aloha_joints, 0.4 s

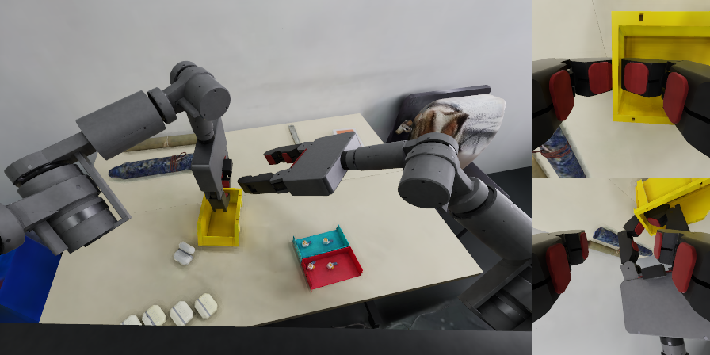R joints 144 -86 38 91 42 -64 6, 656 39 919, 45 68 -57, -84 55 0, 106. L joints -154 -108 146 -42 -37 90 42, 659 155 785, 14 -1 -99, -99 7 -14, 1. Torso joints 513. Base. Camera 138 0 1455, 67 2 -74, 2 -100 -1
[-2.694, -1.882, 2.551, -0.736, -0.645, 1.576, 0.731, 0.01, 2.511, -1.508, 0.669, 1.586, 0.734, -1.119, 0.103, 1.00, 0.513, 0.000, 0.000, 0.000]

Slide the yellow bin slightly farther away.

[-2.695, -1.882, 2.551, -0.736, -0.643, 1.577, 0.731, 0.44, 2.511, -1.508, 0.669, 1.586, 0.734, -1.119, 0.103, 1.00, 0.513, 0.000, 0.000, 0.000]
